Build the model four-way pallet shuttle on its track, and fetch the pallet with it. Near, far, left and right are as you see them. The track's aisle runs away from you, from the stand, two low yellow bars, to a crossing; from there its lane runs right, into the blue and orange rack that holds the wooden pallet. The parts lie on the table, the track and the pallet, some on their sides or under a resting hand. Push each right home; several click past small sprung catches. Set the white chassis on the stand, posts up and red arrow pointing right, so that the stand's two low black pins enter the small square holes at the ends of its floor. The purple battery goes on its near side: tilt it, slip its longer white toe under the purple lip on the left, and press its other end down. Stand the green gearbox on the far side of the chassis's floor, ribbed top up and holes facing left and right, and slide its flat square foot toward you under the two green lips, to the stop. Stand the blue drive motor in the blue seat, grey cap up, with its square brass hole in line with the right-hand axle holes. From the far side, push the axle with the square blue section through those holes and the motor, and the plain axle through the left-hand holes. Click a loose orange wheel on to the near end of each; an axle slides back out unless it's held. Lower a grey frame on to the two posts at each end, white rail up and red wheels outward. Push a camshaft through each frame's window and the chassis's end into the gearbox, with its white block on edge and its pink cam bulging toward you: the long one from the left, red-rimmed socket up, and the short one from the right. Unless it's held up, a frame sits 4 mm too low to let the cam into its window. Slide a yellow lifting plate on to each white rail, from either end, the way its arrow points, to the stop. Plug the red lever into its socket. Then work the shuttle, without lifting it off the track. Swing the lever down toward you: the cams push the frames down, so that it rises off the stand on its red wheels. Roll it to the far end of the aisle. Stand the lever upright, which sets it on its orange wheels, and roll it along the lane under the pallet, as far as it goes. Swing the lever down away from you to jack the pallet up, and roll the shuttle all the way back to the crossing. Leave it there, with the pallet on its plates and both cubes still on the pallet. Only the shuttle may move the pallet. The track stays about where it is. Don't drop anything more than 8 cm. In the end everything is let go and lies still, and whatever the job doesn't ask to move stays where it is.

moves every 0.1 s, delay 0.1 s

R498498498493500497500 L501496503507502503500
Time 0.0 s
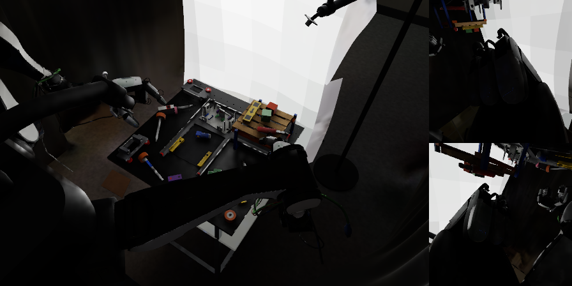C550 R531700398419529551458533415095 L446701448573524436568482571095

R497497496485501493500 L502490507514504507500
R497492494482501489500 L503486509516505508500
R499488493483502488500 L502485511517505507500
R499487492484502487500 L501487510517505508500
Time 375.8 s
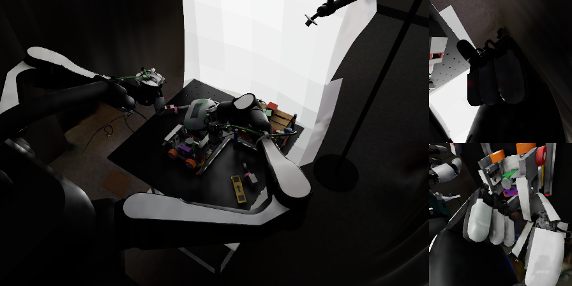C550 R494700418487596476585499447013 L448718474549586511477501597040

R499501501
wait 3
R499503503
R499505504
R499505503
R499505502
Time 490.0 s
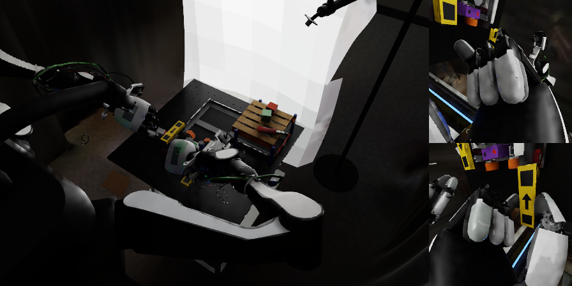C550 R484709395497600500586502449024 L449701427510598482582482446032

R491500505501502500490
R491500505501503500490
R492500505
R494500503
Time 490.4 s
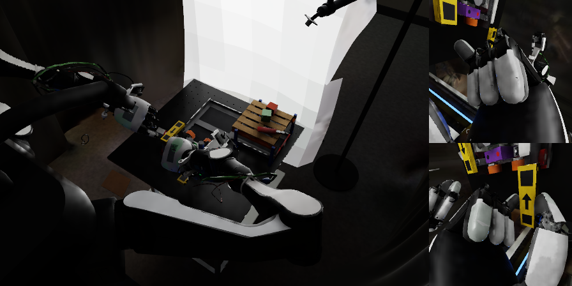C550 R481709397497600500584502446024 L449701427510598482582482446032

R497500502
R498500501
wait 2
R498502502500501499490
R498504504
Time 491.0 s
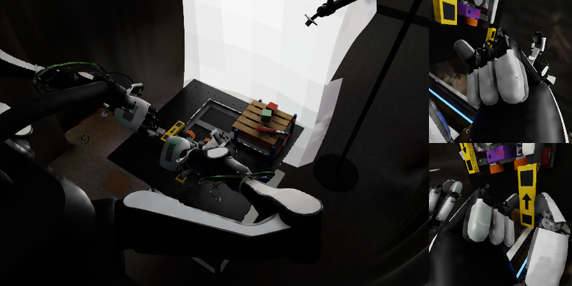C550 R481709397498600500584502445024 L449701427510598482582482446032

R499503505
R500503505
R501502504
R500501502
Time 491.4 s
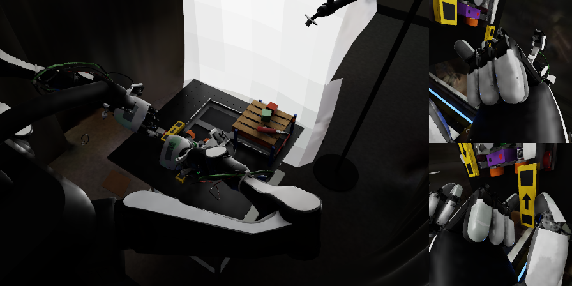C550 R481710399498600500584502445024 L449701427510598482582482446032

hold
hold
hold
R501501502
R502501503
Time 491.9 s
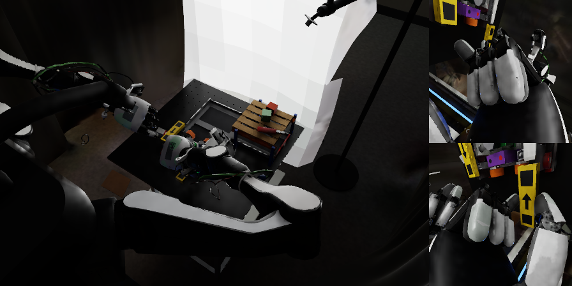C550 R481710399498600500584502445024 L449701427510598482582482446032

R503500504
R503500505
R503500506
R503500506
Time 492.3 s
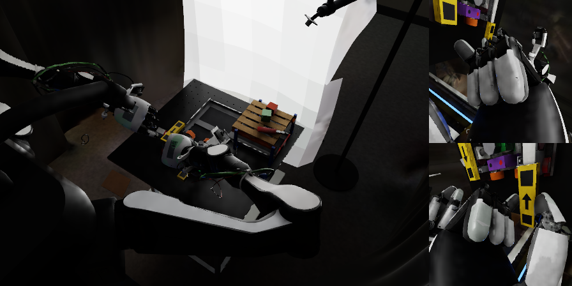C550 R482710401498600500584502445024 L449701427510598482582482446032

R503500506
R504500506
R504500507
R500500500500500500490
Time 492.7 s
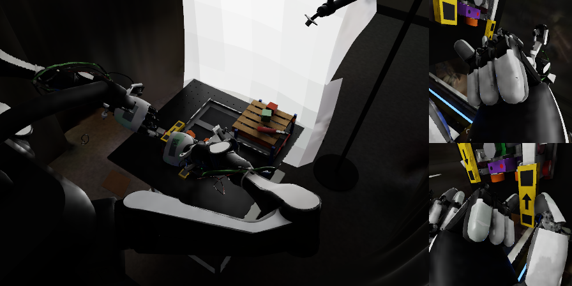C550 R482710402496600498584502446024 L449701427510598482582482446032

R500500500
hold
hold
hold
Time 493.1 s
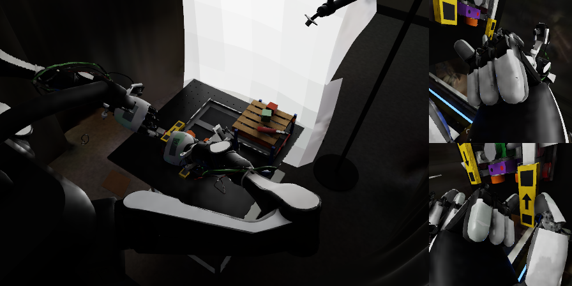C550 R483710402497600499584502446024 L449701427510598482582482446032

R501500501
R502500503
R503501504
R504500506
R505500507
R505500508
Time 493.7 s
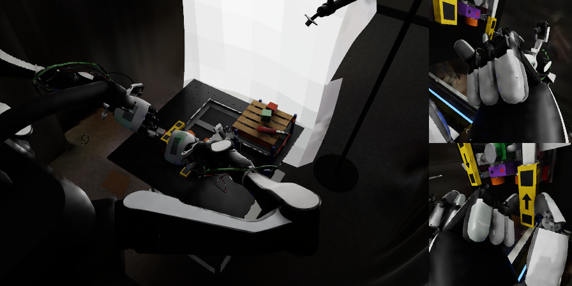C550 R484710404497600499584502446024 L449701427510598482582482446032

R505500508
R505500508
R504500506
R504500507
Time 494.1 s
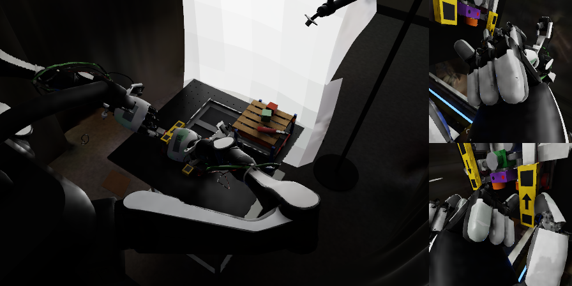C550 R485710406497600499584502446024 L449701427510598482582482446032

R505500507
R504500506
R504500506
R505500507
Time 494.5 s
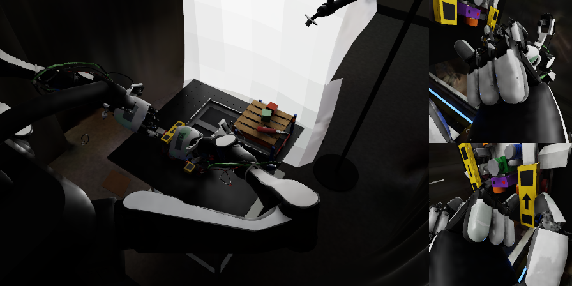C550 R486710408497600499584502446024 L449701427510598482582482446032

R504500507
R504500507
R505500507
R504500507
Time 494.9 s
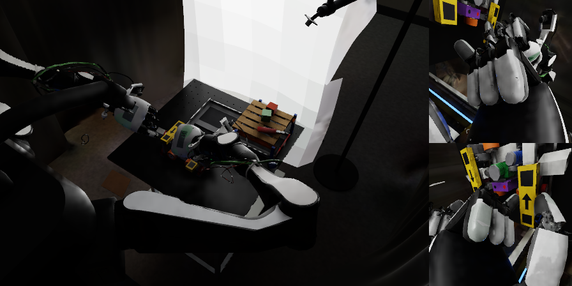C550 R488710410497600499584502446024 L449701427510598482582482446032

R504500507
R505500508
R504500507
R504500507
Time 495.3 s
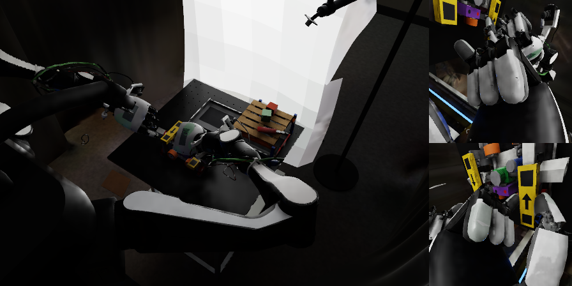C550 R489710412497600499584502446024 L449701427510598482582482446032

R505500507
R504500507
R504500507
R505500508
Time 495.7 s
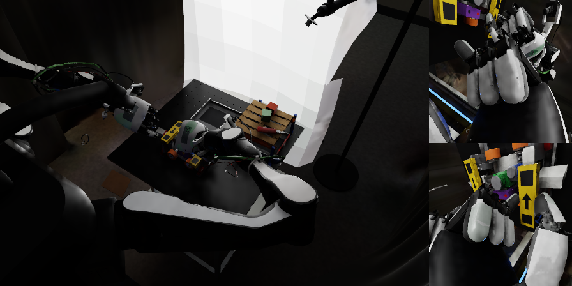C550 R490710413497600499584502446024 L449701427510598482582482446032

R505500507
R505500508
R505500508
R504500507
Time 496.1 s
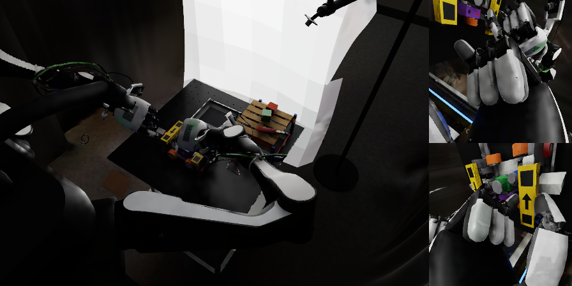C550 R491710415497600499584502446024 L449701427510598482582482446032

R504500506
R504500506
R504500507
R504500507
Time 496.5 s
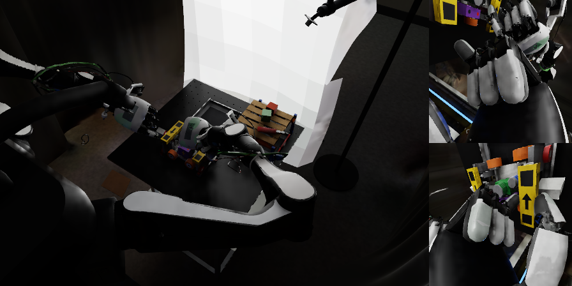C550 R492710417497600499584502446024 L449701427510598482582482446032

R504500507
R504500507
R503500505
R502500504
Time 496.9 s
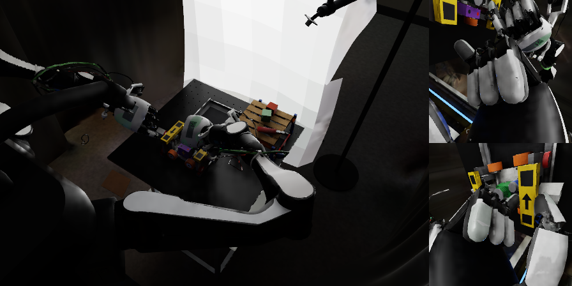C550 R493710418497600499584502446024 L449701427510598482582482446032

R501500502
R501500502
R501500502
R501500502
R501500502
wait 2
R501499501
R502498501
R503498501
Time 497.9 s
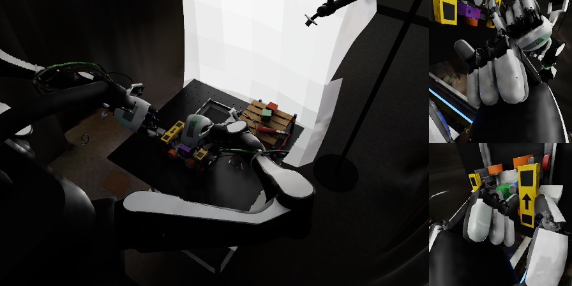C550 R494710419497600499584502446024 L449701427510598482582482446032

R503499502
R503499501
R502499501
R503498501
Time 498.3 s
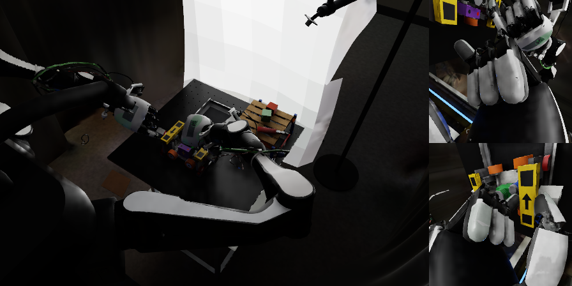C550 R494710419497600499584502446024 L449701427510598482582482446032

R503498501
R503498501
R502499501
R503499501
R502499501
R502499501
R502499501
R502499501
R502499501
R502499501
R502499501
R502499501
R501499501
hold
R502499501
R502499501
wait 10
R500500499
R499501498
R499500498500500499515
R500500499500500499515
R500500498500500500512
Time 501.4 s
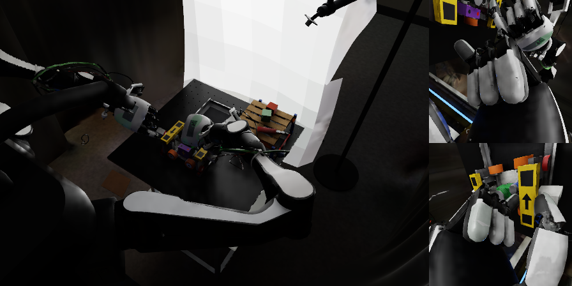C550 R495709420498600500584502445026 L449701427510598482582482446032

R498502494499499501507
R493504491497498502506
R491504492497498502505
R491504492497497502505
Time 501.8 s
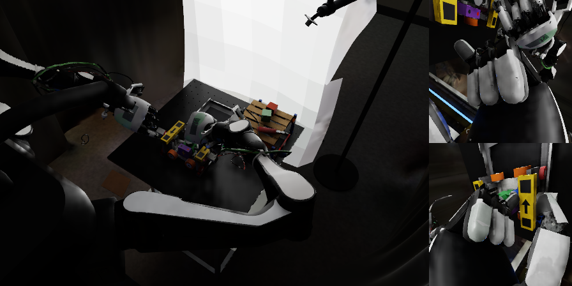C550 R497708421499600503583502444029 L449701427510598482582482446032

R491505492497497502505
R491505492497497502505
R490504492497497502500
R490505492497497502500
R490505492497497502500
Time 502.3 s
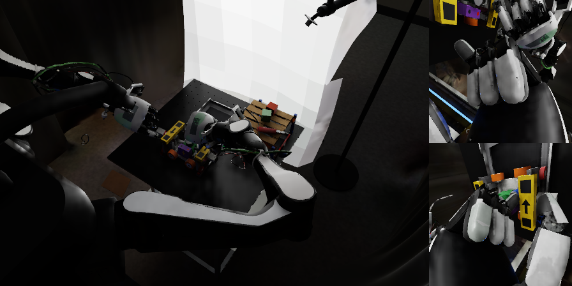C550 R497708421499600503583502444029 L449701427510598482582482446032

R490505492497497502500
R490505492497497502500
R490505492496497502500
R490505492496497502500
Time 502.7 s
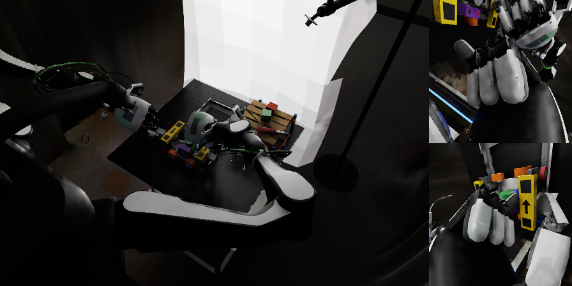C550 R497708421499600503582502444029 L449701427510598482582482446032

R490504492497497501500
R491505492497497501500
R490505492497497502500
R490505492497497502500
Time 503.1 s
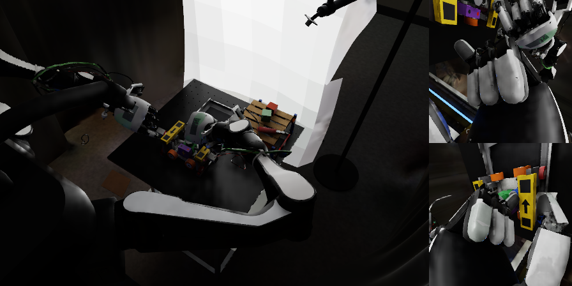C550 R497708421499600502583502444029 L449701427510598482582482446032

R490505492497497502500
R490505492497497502500
R490505492497497502500
R490505492497497502500
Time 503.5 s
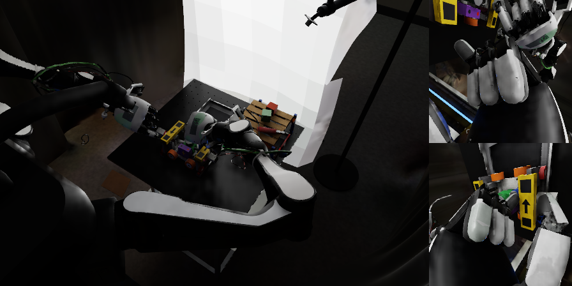C550 R497708421499600503583502444029 L449701427510598482582482446032

R490505492497497502500
R490505492497497502500
R490505492497497502500
R491505492497497502500
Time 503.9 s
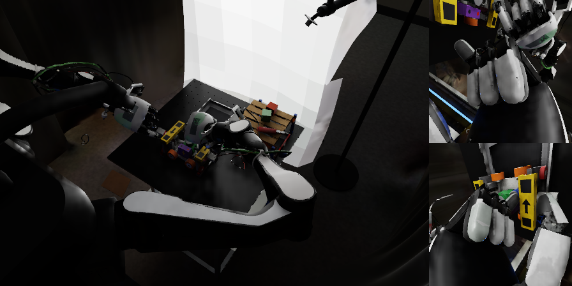C550 R497708421499600503583503444029 L449701427510598482582482446032

R491505492497497501500
R491498492497498501500 L487505506
R490492492497498502500 L475510512
R491492493497497502500 L475510512
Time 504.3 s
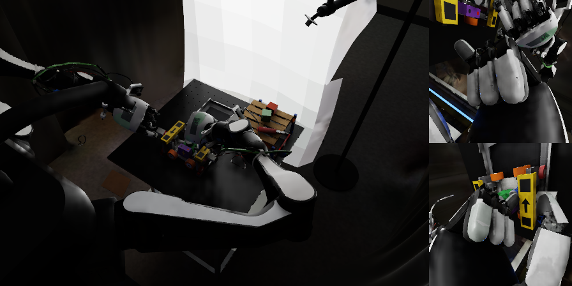C550 R497707420499600502582502443030 L445703428511598482581481445033

R491492493497496501500 L474510514
R491490493498496501500 L472510515
R491493493498497501500 L475510512
R498495493501503501500 L475510513499498501500
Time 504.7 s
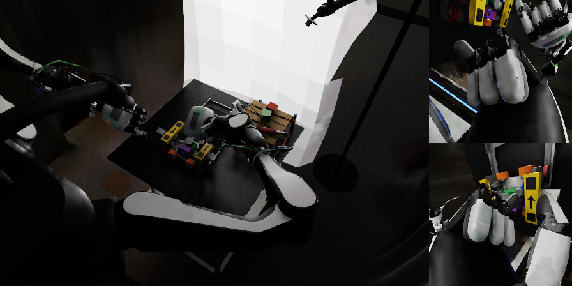C550 R497702421499600503582502443030 L435707434509598483582483446033

R505496494504509500500 L472511514
R504498494502508501500 L476511511
R507499494503509500500 L488506505
R509498495505512499500
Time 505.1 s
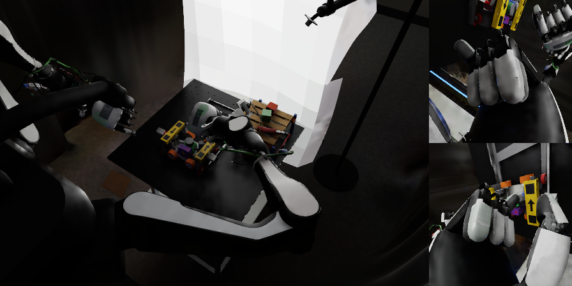C550 R502698422502599512574507433030 L427710438509598482583483447033

R512498495504515499500
R513499496504516499500
R514499498504516498500
R512500497503516498500
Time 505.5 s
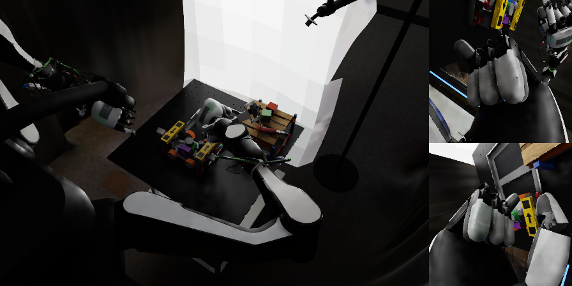C550 R511695423510597520556511418030 L427710438510598482583482447033

R511500498502515497500
R511501499502515496500
R509504499500517498500
R507505501499515497500
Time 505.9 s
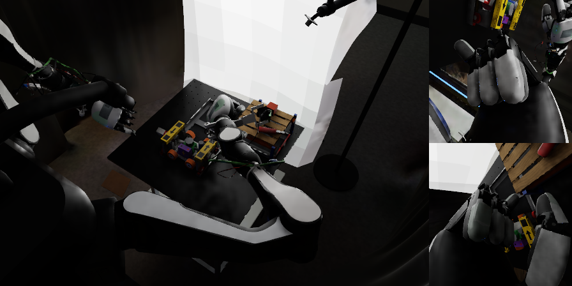C550 R522693423525594522534513407030 L427710438510598482583482447033

R505506503498515498500
R506506505498514497500
R506506506497514496500
R504507507496513496500
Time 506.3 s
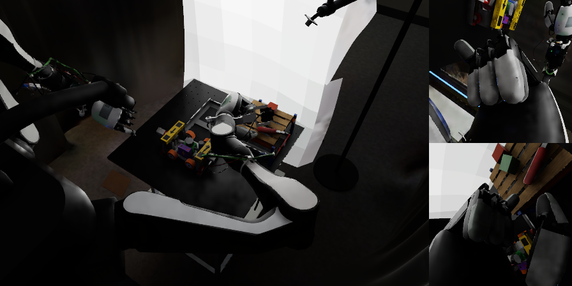C550 R530693424538592513511509401030 L427710438510598482583482447033

R495508506497507499500
R493508507497506500500
R496508506496506499500
R497508506497506499500
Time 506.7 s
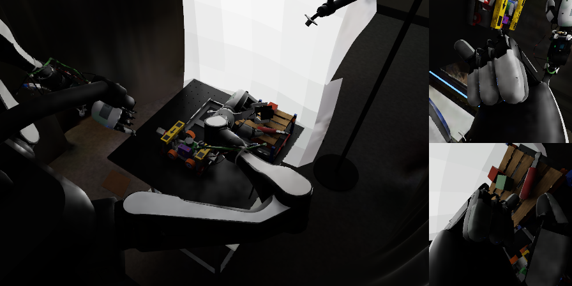C550 R535693425544590503495505400030 L427710438510598482583482447033

R493508505498503500500
R492508506497502500500
R493508505496503500500
R494508506497504500500
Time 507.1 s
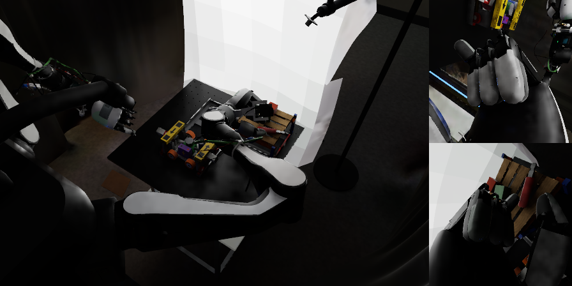C550 R537693425547588495486502401030 L427710438510598482583482447033

R494508506497504500500
R493508506497502500500
R491507506
R489507505499498502500
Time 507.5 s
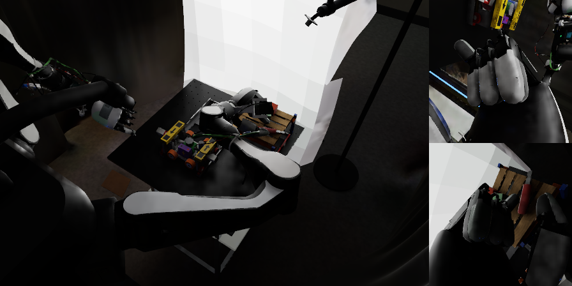C550 R539694426549586489479500402030 L427710438510598482583482447033

R489507504499497502500
R489506504499497502500
R489507503500497502500
R489506503500497502500
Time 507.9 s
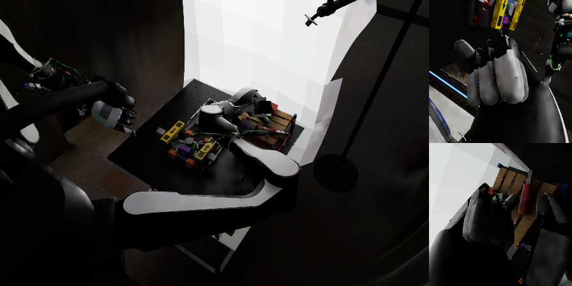C550 R539694426549586489478500402030 L427710438510598482583482447033

R490506503500496502500
R490507503499496503500
R490507503499497503500
R490507503500497502500
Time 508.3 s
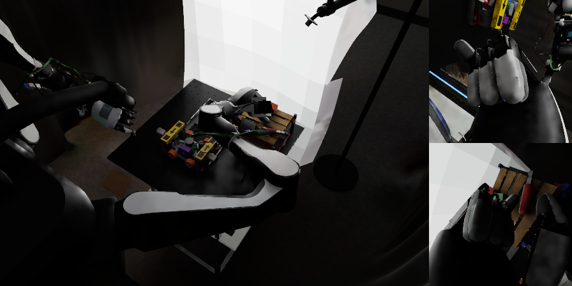C550 R539694426549586489478500402030 L427710438510598482583482447033

R490506503500497502500
R490506503500497502500
R490507503499497503500
R490507503499496503500
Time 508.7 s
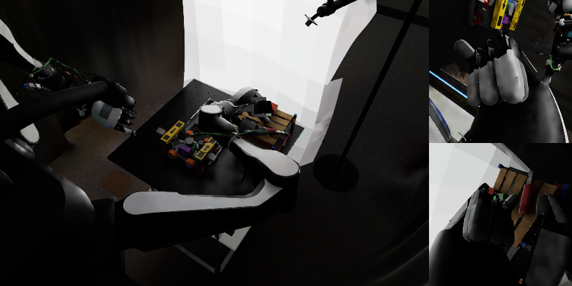C550 R539694426550586489478500402030 L427710438510598482583482447033

R489507503500496502500
R490506503500497502500
R490506503499497502500
R490507503499497503500
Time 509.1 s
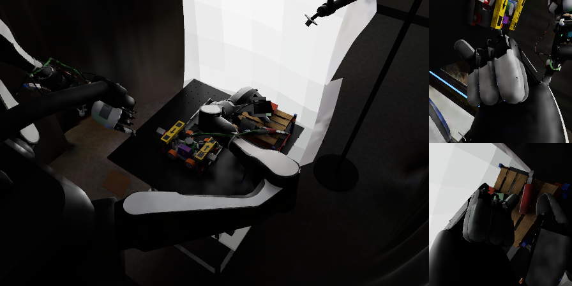C550 R539694426550586489478500402030 L427710438510598482583482447033

R490507503500497502500
R490507503500497502500
R490507503500496502500
R489507503499496503500
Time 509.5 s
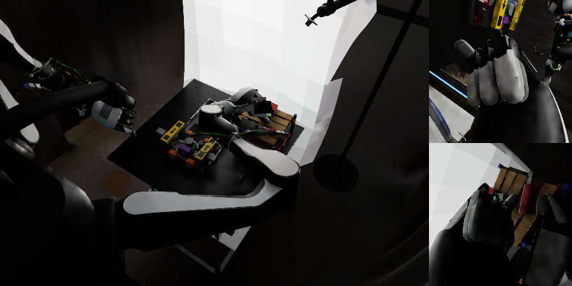C550 R539693426550586489478500402030 L427710438510598482583482447033

R490507503499497503500
R490507503500497503500
R490507503500497502500
R490507503500497502500
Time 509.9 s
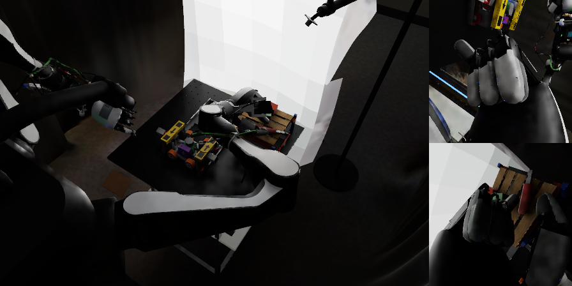C550 R539694426549586489478500402030 L427710438510598482583482447033

R490507503499496502500
R490506503499496502500
R490506503500497503500
R489509505500497503500
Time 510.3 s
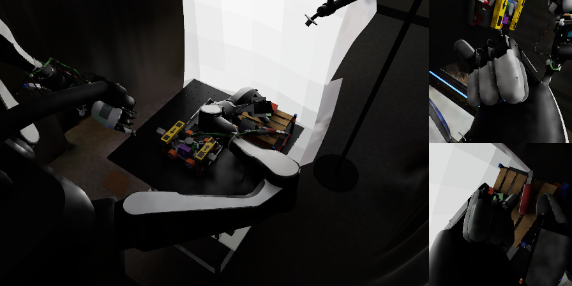C550 R539694426550586489478500402030 L427710438510598482583482447033

R489512507499496503500
R488511507499496503500
R487512508500495503500
R487513508500495503500
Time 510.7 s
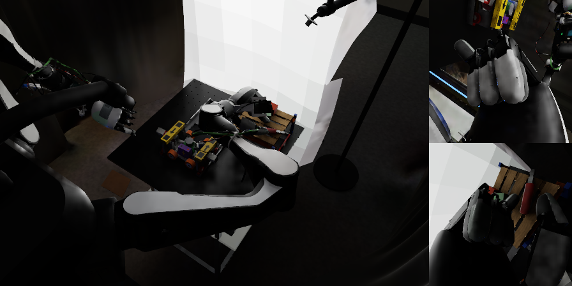C550 R539695428549587490479500402030 L427710438510598482583482447033

R488513507499496503500
R488512507499496503500
R487513509499496503500
R487513508500496503500
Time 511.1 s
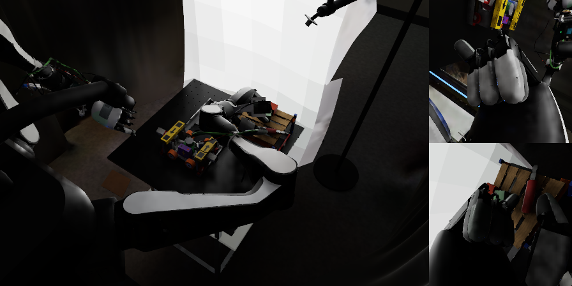C550 R539696429549587490479500402030 L427710438510598482583482447033

R487514506500496503500
R488514505499495503500
R489512504499496503500
R490513503499496503500
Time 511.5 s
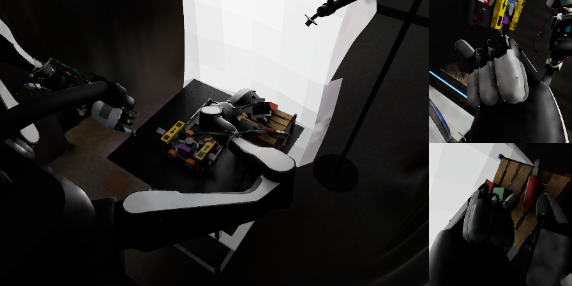C550 R538699430548587490480500402030 L427710438510598482583482447033

R490514503499497502500
R490513503499497502500
R489513503499496502500
R489513503500496503500
